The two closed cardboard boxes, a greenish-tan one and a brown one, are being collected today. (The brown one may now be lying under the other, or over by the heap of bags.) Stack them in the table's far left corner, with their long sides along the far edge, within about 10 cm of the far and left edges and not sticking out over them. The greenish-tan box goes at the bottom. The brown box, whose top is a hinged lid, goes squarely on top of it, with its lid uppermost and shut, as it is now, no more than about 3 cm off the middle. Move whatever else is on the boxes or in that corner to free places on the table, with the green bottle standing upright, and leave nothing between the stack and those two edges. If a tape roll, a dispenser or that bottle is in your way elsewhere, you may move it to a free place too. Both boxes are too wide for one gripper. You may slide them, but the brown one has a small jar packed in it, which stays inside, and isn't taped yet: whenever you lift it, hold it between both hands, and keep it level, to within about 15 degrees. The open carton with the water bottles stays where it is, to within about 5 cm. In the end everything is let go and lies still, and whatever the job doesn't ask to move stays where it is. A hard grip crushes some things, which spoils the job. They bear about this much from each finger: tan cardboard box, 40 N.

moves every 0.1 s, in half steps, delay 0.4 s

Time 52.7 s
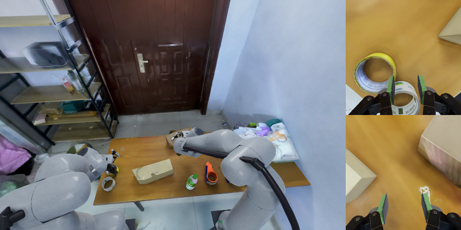C545 R510753396465593513542503591056e569617311 L393757357523597510581487442038e409610277

R492494452503450516492 L569478466513524483500
R490492455501450516495 L570478468513524483500
R489490469501466514500 L551482480509516487500
R490490471501466514495 L543480486507512489500
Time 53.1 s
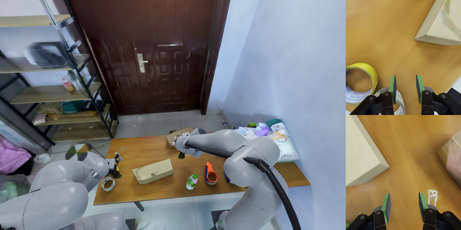C545 R510753389459591504517503599048e571616310 L403756352531594511572484432037e410609269

R487490469503462514495 L541478491507510491500
R488492475501470514500 L532482497505508494500
R486488475501470514500 L528480502505504494500
R486484475501472512500 L525478506504502496500
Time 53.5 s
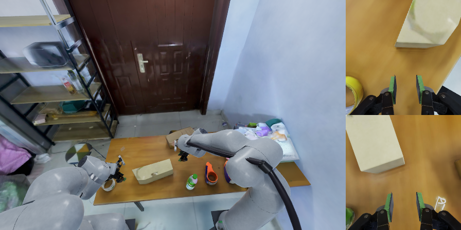C545 R511754383457590495495503600043e572615309 L411754347538592511563483424037e410610263

R484482475503472512500 L523476508
R483480483503480510500 L519478508
R483478489501488508500 L517480509
R483478493501494508500 L517482509e511502485
